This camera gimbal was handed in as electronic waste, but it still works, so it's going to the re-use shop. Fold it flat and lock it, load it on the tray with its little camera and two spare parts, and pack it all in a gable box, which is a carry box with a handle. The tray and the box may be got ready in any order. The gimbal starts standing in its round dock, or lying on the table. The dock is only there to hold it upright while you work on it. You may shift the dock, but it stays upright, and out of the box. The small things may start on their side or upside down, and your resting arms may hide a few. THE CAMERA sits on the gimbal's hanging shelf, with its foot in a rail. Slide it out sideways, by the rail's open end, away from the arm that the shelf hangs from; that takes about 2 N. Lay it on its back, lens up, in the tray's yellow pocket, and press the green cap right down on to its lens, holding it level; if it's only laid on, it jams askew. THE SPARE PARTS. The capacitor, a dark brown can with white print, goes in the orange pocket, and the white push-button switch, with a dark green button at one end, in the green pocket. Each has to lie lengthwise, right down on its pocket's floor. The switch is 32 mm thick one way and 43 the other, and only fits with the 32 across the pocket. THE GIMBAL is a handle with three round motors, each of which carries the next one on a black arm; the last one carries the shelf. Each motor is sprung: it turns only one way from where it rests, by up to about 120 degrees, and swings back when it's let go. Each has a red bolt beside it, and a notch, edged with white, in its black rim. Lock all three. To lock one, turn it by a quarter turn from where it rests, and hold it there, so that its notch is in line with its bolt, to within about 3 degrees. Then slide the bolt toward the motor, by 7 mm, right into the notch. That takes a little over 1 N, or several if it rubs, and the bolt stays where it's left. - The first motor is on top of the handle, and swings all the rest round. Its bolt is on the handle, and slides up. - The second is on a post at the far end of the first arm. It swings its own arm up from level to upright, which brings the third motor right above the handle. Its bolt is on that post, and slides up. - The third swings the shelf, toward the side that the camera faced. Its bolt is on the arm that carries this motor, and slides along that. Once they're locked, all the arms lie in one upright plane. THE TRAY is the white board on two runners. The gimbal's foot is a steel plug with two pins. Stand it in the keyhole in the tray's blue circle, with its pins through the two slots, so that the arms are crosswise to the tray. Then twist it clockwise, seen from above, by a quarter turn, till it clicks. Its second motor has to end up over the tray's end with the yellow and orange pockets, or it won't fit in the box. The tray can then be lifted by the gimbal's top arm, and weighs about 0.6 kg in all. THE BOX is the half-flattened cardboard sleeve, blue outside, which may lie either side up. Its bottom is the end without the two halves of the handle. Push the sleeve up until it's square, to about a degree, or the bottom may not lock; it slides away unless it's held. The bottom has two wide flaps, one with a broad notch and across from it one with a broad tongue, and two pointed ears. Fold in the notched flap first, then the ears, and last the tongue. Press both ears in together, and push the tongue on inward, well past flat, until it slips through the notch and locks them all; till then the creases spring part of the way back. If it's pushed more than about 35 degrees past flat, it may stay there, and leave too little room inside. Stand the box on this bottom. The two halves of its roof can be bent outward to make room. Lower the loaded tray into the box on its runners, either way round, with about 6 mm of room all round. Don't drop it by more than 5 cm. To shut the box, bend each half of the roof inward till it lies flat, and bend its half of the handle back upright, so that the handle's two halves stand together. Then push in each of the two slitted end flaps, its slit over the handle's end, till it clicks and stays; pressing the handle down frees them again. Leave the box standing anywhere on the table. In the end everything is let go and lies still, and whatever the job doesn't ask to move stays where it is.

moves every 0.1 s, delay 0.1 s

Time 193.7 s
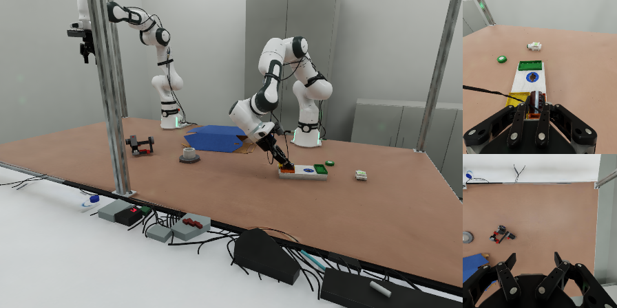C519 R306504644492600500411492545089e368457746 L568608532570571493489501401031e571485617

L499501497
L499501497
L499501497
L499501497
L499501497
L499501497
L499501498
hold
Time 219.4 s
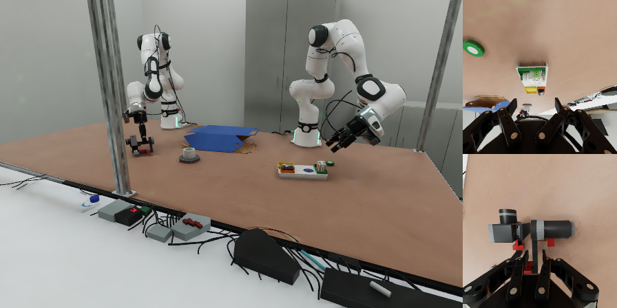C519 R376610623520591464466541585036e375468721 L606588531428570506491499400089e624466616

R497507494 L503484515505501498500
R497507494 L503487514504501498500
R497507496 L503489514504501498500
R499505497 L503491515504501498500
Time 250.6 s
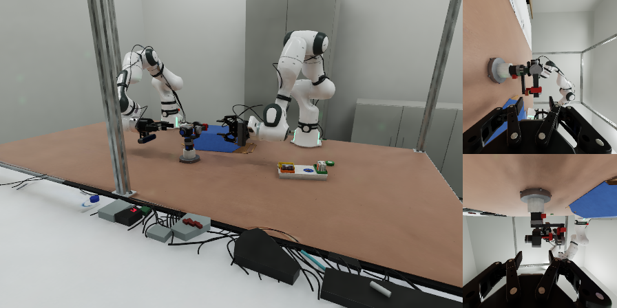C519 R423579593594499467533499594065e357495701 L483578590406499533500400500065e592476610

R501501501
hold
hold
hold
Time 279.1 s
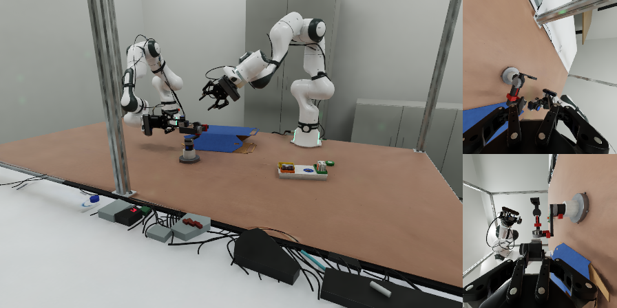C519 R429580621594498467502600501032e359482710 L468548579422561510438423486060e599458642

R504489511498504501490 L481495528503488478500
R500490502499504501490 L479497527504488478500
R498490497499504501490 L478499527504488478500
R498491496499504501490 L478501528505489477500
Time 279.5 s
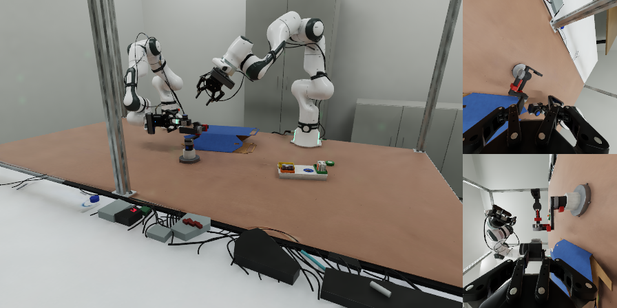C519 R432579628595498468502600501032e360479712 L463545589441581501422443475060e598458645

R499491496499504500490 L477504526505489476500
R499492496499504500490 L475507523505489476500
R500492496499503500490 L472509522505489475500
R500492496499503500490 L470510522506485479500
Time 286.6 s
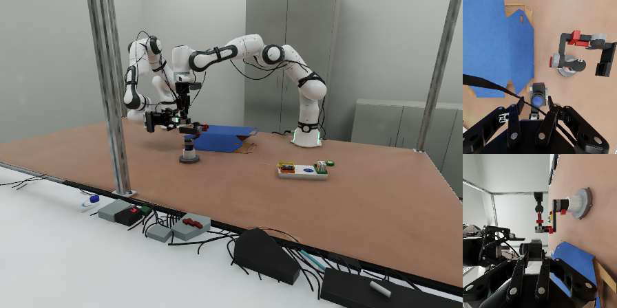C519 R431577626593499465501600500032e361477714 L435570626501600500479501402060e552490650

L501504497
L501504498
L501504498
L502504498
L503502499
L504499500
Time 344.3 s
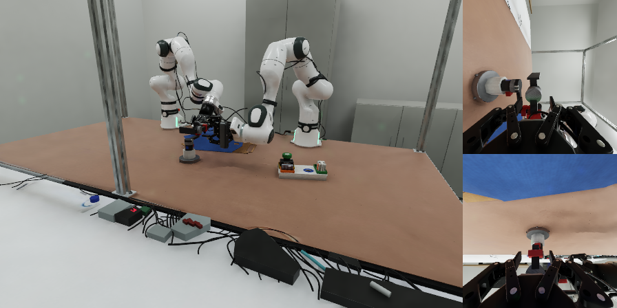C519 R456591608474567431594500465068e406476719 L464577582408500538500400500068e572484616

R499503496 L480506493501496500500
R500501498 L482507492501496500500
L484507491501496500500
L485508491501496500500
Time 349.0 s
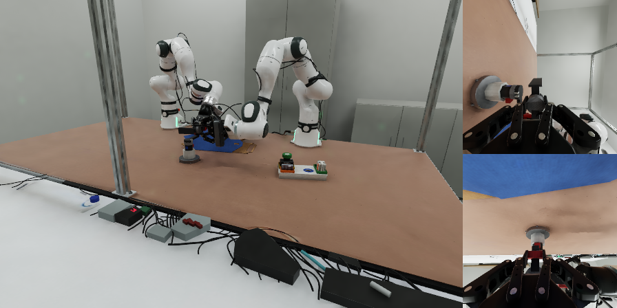C519 R455591606474567430593499464036e406476718 L457578580407511535489401502041e571482620

R502502502 L504488503488500474490
R503502502 L503489503488500475490
R503502502 L502489504489501476490
R503502501 L501490503489501476490
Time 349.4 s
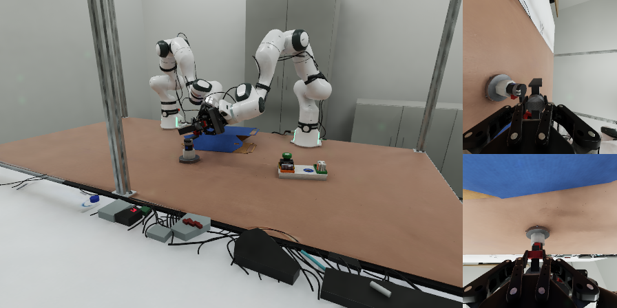C519 R455591606474566430593500464036e406476718 L456575580413539531463408512041e575474629

R503502501 L500490503490501476490
R503501501 L499491503490501476490
R503501501 L499491503490502476490
R503501501 L498492503490502476490
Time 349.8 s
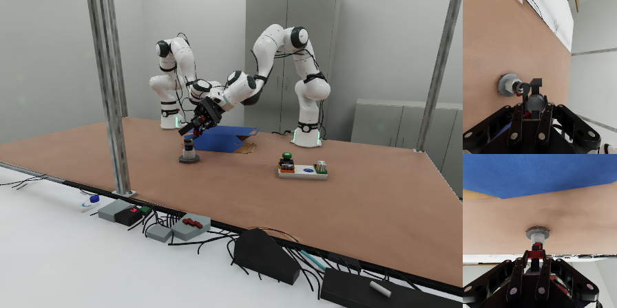C519 R455591606474566430594500465036e406476718 L455572581425561525442421520041e576470636

R503501501 L497492503491502476490
R503501501 L497493504490502476490
R502501500 L496493503490501476490
L494494502490501476490
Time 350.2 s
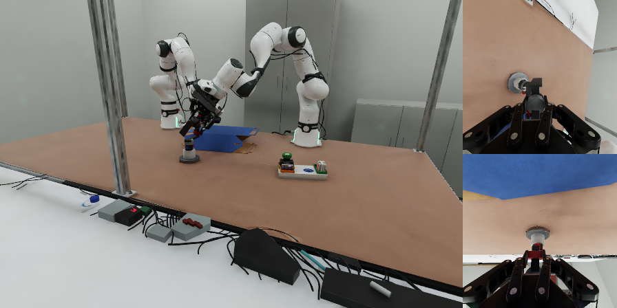C519 R455592607474567430594500465036e406476718 L454570582441578520426437525041e575470640

L492495501491501476490
L491496501491502475490
R500500498 L490496501491502474490
R500500498 L492497500493502481490e476520500
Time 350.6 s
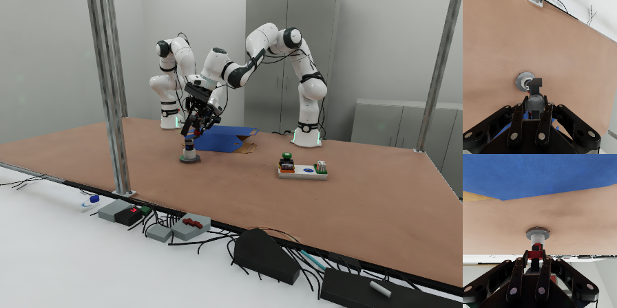C519 R455592607474567430594500465036e406476718 L452568584462592511413461529041e570472644

R500500498 L492498500493502482490e475522499
R500500498 L493498500493502481490
R501500498 L494499500494502482490
R501500498 L494499500493502480490
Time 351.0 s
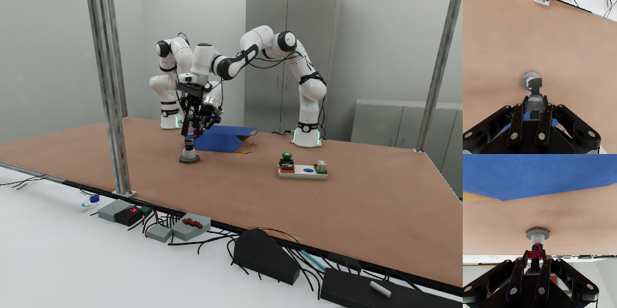C519 R455592607474567430593500465036e406476718 L450568584478597506408477531041e564478644

R501500498 L494499501492501479490
R501500498 L495499500493501481490
R501500498 L496500500494501486490
R501500498 L498500499496501491490
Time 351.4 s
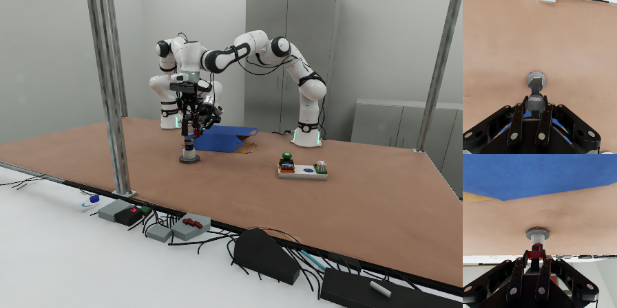C519 R455592607474567431593500464036e406476718 L448567585493600501406493532041e557485644

R501500498 L500500499497501494490
R501500498 L501500498498501495490
R501500498 L501500498498501496490
R501500498 L502500498498501496490
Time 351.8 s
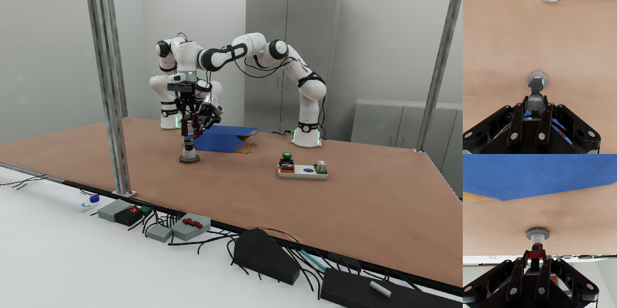C519 R455592607474567431593500464036e406476718 L448567585497600500406497533041e555488643

R501500498 L502500498498501496490
R501500498 L502500498498501496490
R501497498 L502500498498501496490
R501494498 L502500498498501496490
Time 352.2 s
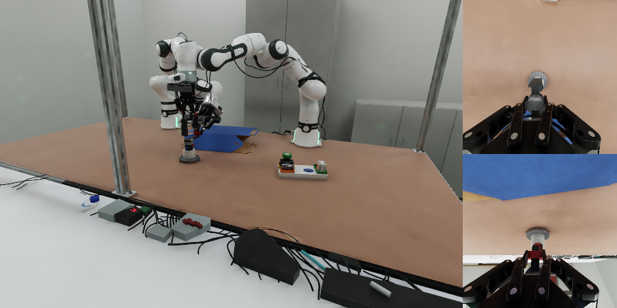C519 R455592607474567431594500465036e406476718 L447567585497600500406497533041e554488643

R501494498 L502500498498501496490
R500492498 L502500498498500497490
R500489498 L502500498
R500489499 L502500498
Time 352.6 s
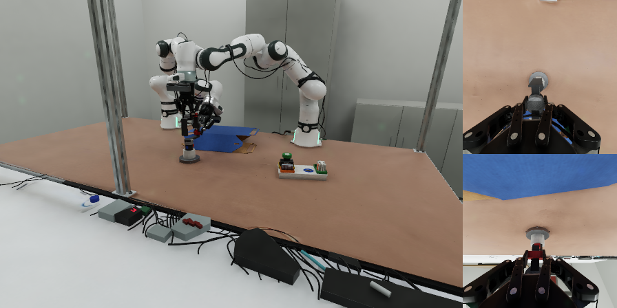C519 R455591607474568431594501465036e406476718 L447567585499600499406500533041e553490643

R500487499 L502500498
R499484499 L502500498
R499484499 L502500498
R499482499 L502500498
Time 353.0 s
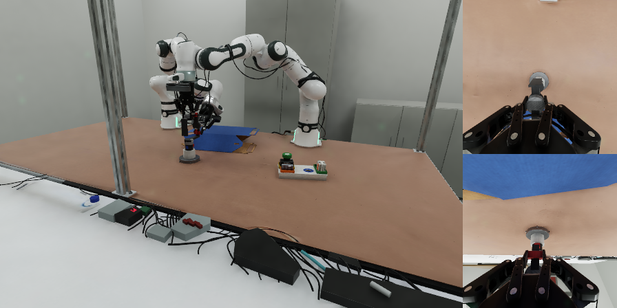C519 R456591607474568431594501465036e405476718 L447567585500600498406500534041e553490643

R499481499 L502500499
R499483499 L502500499
R499484499 L502501499
R499484499 L502501500
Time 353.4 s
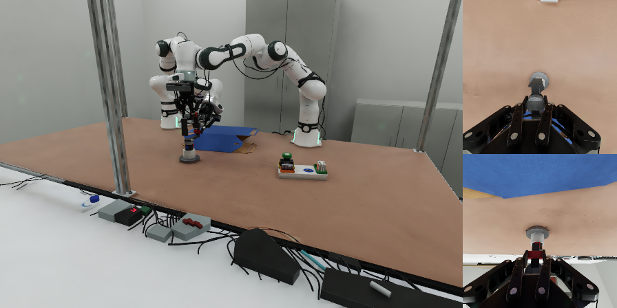C519 R456590606474568432594501465036e405476718 L447567585500600498406500534041e553490643

R499485499 L502501500
R499485500 L502502500
R499486500 L502502500
R499486500 L502502500
R499486500 L502502500
R499486500 L502502500
R499487500 L502503500
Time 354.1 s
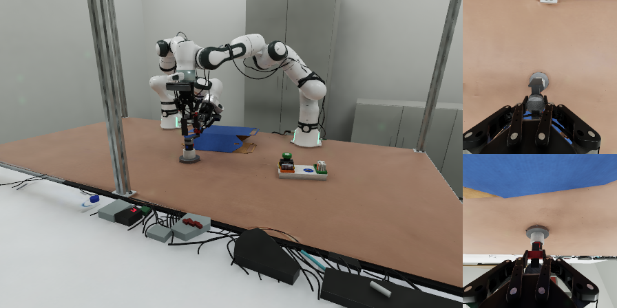C519 R456589606474568432594501465036e405475718 L447567585499600498406500534041e553490643

R499487500 L503503500
R499488500 L503504500
R499488500 L503504500
R499491500 L503504500
R499493500499500500490 L503504501
R500496500 L503504501
R500499500500500500490 L503504501
R500499500500500500524 L503504501
R500499500500500500524 L503504501
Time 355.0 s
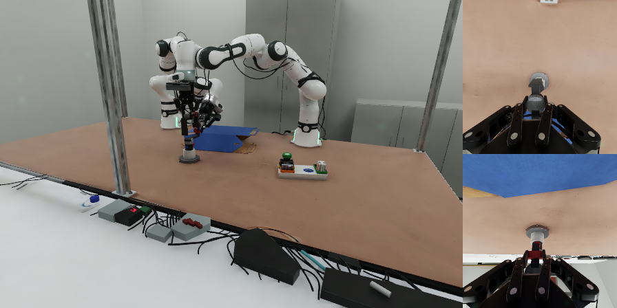C519 R456589606474568432594501465036e405475719 L447566584499600498406500533041e553490643

R500498500500500500524 L502504501
R499500502500501499516 L502503500
R497507507 L503500499
R496511510 L503500499
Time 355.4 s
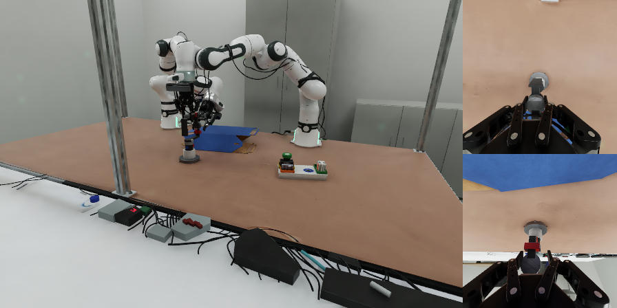C519 R457585604475567430594501466060e405475719 L447567585500600498406501533041e553490643

R495513510 L503500499
R495513510 L503500499
R495513510 L503500499
R496513510 L503500499
R496513511 L503500499
R496513510 L503500499
R496513510 L503500499
R496513510 L503500499
R499505518 L502501499
R502497526 L501502499
R505488532 L501503499
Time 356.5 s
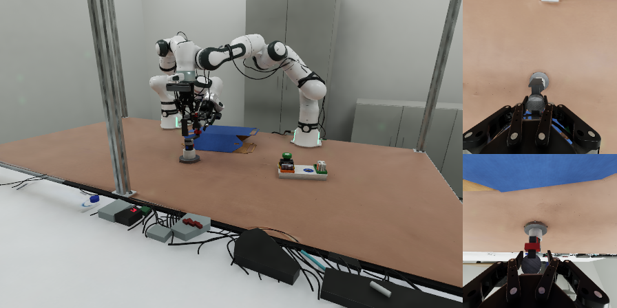C519 R457586605475568431594501466060e405475719 L447567585500600498405501533041e553490643

R504479535 L500504499
R500481528 L500505499
R495487521 L499506499500501501490
R492496515 L500506499500493501490
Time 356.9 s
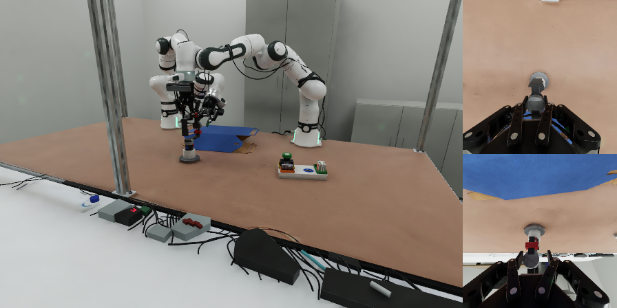C519 R461581611476568431594499466060e404472723 L448567585500600498405501533041e553490643

R491502511 L500506499500486501490
R492504509 L499506499500479501490
R493504508 L499506499500476501490
R494503507 L499506499500474500490
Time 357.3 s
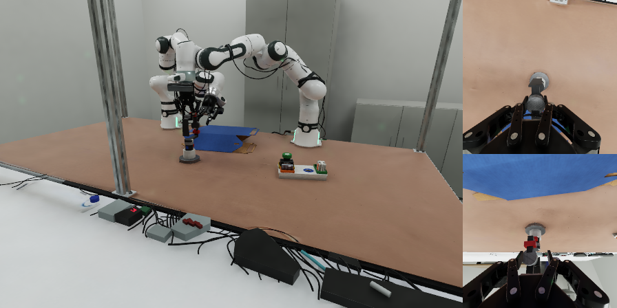C519 R460580612476568431594499466060e404470724 L448567585500600498402500520041e553490643

R494503507 L498506499500473500490
R494503507 L498506499500473500490
R494503507 L498506499500473500490
R494503507 L498506499500474500490
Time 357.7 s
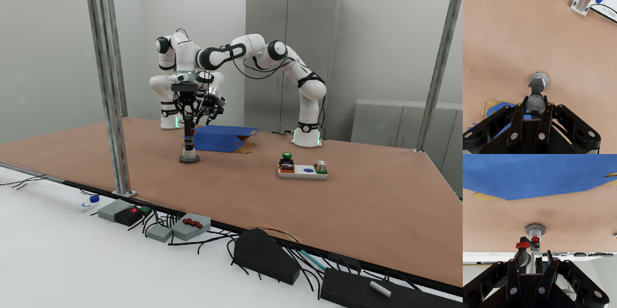C519 R460580612476568431594500466060e404470724 L448567584500600498400500493041e553490644

R495502507 L498506499500474499490
R496500505 L497506499500474499490
R498499504 L497506499500473499490
R495504493501500500495 L497506499500473499490
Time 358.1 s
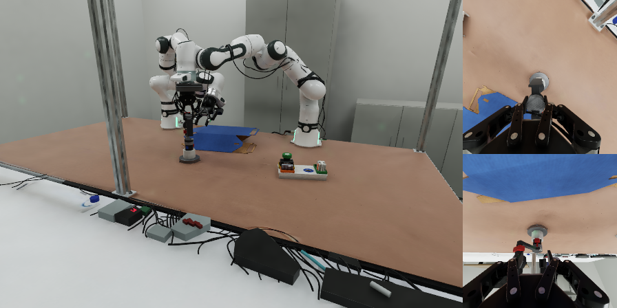C519 R459581614474569432594501465060e404470725 L448567584500600498406499467041e553490645

R492511484502501499495 L497506499500474499490
R493511484502501499495 L497506500499482498490
R494516478503500498500 L497506500499483498490
R498520475504499497500 L496506500500484498490
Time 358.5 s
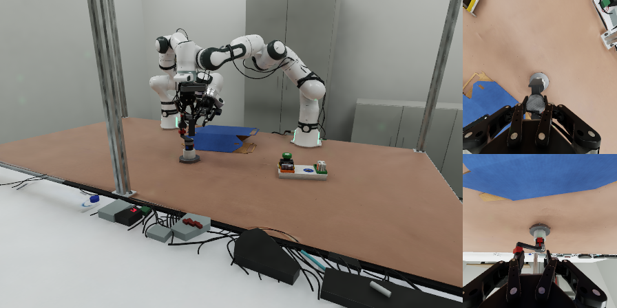C519 R455582612472569433593502464055e403470724 L448567584500600498416499446041e553490646

R501523472504499496500 L496506500500484498490
R503521475504499496500 L496506500500488498490
R505520476503499497500 L496506500500490498490
R506518478503499497500 L496506500500491498490
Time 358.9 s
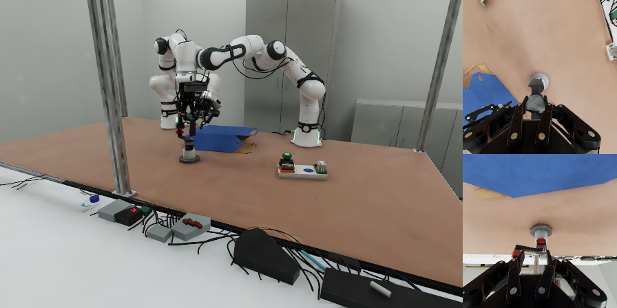C519 R453585608473571435593502463055e403472721 L448567584500600499425499434041e552490646

R506517480502499497500 L496506500500492498490
R506516480502499497500 L496506500500492498490
R505516481502499497500 L496506500499493498490
R505516481502499497500 L495506500499493498490
